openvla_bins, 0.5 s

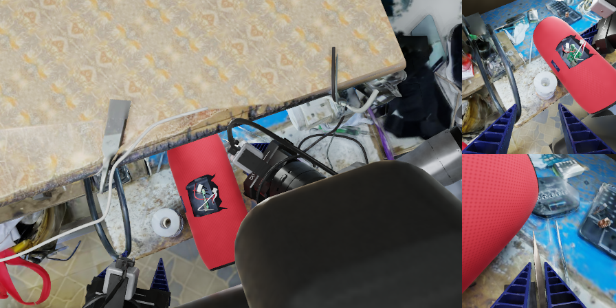R 29 -7 1109, -52 -38 77, 55 -84 -4, 18. L -145 173 942, 14 -63 77, 98 20 -2, 57. Camera 1107, 0 -16 -99

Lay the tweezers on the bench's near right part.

125 126 127 130 127 128 44 128 128 128 128 128 128 138
